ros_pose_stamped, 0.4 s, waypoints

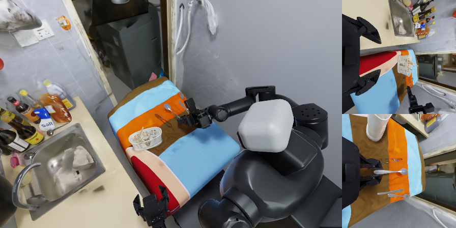R 521 -71 71, 66 4 -75, -3 -100 -8, 16. L 263 338 179, 77 -21 -60, -27 -96 -1, 92. Camera 84 341 1032, 44 -34 -83, -61 -79 0
right_pose: {position: {x: 0.5209, y: -0.0711, z: 0.0709}, orientation: {x: -0.934, y: 0.026, z: -0.355, w: 0.030}}
right_gripper: {position: 0.0156}
left_pose: {position: {x: 0.2631, y: 0.3378, z: 0.1789}, orientation: {x: 0.886, y: -0.123, z: 0.445, w: 0.055}}
left_gripper: {position: 0.0924}

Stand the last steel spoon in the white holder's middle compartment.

right_pose: {position: {x: 0.5117, y: -0.0115, z: 0.1423}, orientation: {x: -0.939, y: 0.182, z: -0.252, w: 0.148}}
right_gripper: {position: 0.0000}
